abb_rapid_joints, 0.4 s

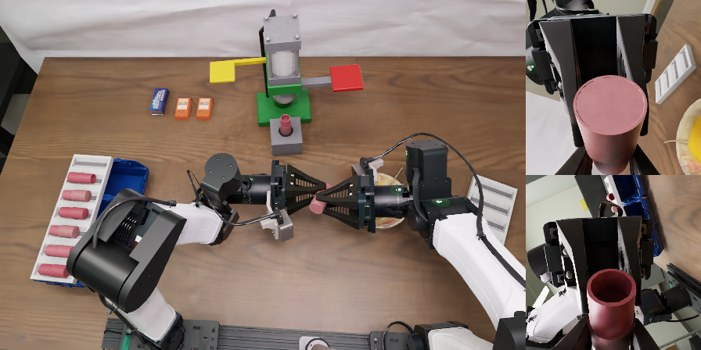R joints 9 77 38 -11 -74 65, 239 -49 210, 3 98 -20, -39 -18 -90, 25. L joints -26 102 33 70 64 69, 267 -42 198, 2 -100 1, -35 -1 -94, 22. Camera -6 -4 856, 41 10 -90, 6 -100 -8
T_ROB_R: MoveAbsJ [8.8,77.0,38.4,-11.0,-74.5,64.8], vmax, fine, tool0;
T_ROB_R: g_MoveTo 24.9;
T_ROB_L: MoveAbsJ [-26.0,102.3,32.7,70.3,63.9,69.0], vmax, fine, tool0;
T_ROB_L: g_MoveTo 22.5;

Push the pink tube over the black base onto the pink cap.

T_ROB_R: MoveAbsJ [9.7,69.6,28.2,12.3,-69.0,57.0], vmax, fine, tool0;
T_ROB_R: g_MoveTo 19.1;
T_ROB_L: MoveAbsJ [-25.8,99.1,35.2,65.3,65.9,99.0], vmax, fine, tool0;
T_ROB_L: g_MoveTo 16.2;
